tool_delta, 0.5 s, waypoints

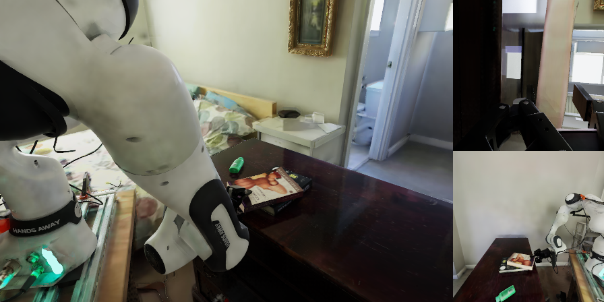R 34 474 644, 58 20 79, 11 -98 17, 47. Camera 520, -2 43 90, 100 6 0

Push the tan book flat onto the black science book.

R500499498500500501499
